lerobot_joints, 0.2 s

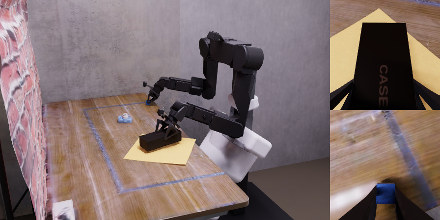R joints 12 24 -26 -103 -27 -5 66, 314 -481 28, 53 -22 -82, -39 -92 -1, 24. L joints 10 -2 -25 101 -9 38 -70, 448 142 59, 67 16 -72, 24 -97 0, 79. Camera 1004 1678 791, -33 -88 -34, -94 35 0
{"right_j1.pos": 12.0, "right_j2.pos": 23.9, "right_j3.pos": -25.5, "right_j4.pos": -103.4, "right_j5.pos": -26.5, "right_j6.pos": -5.4, "right_j7.pos": 66.1, "right_grip.pos": 24, "left_j1.pos": 9.8, "left_j2.pos": -2.1, "left_j3.pos": -25.0, "left_j4.pos": 100.6, "left_j5.pos": -8.8, "left_j6.pos": 38.1, "left_j7.pos": -70.0, "left_grip.pos": 79}

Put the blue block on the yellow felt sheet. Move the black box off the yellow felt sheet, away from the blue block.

{"right_j1.pos": 11.6, "right_j2.pos": 25.0, "right_j3.pos": -26.6, "right_j4.pos": -106.2, "right_j5.pos": -26.6, "right_j6.pos": -5.9, "right_j7.pos": 68.0, "right_grip.pos": 0, "left_j1.pos": 10.8, "left_j2.pos": -2.2, "left_j3.pos": -25.3, "left_j4.pos": 103.0, "left_j5.pos": -10.4, "left_j6.pos": 37.8, "left_j7.pos": -72.0, "left_grip.pos": 38}
